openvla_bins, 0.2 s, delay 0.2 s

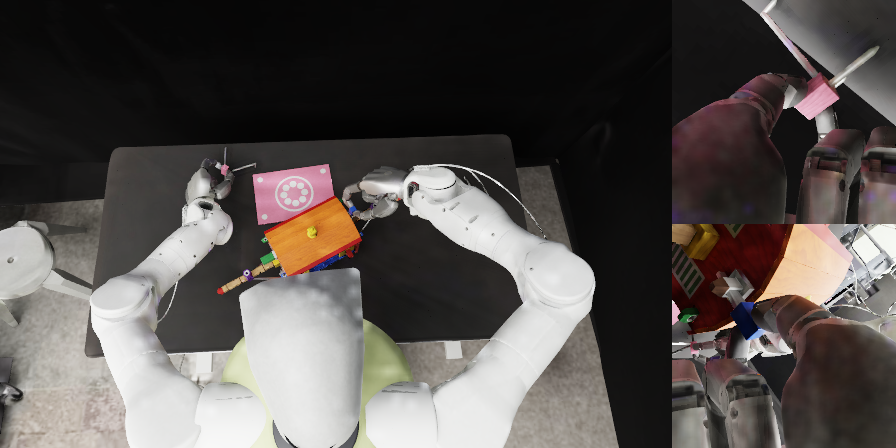R 40 -34 1115, -55 54 63, 49 83 -28, 10, tips -37 -84 195, -35 -100 194, -20 -74 103, 1 -77 96, 20 -84 87. L -311 -153 1288, 40 -43 81, -87 -45 19, 14, tips -42 82 195, -41 105 196, -20 74 102, 0 76 96, 18 82 86. Camera 1217, 1 -33 -94

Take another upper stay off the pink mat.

128 129 130 128 128 128 0 128 128 128 128 128 128 128 128 128 128 128 128 128 128 128 128 128 128 128 128 128 0 128 128 128 128 128 128 128 128 128 128 128 128 128 128 128
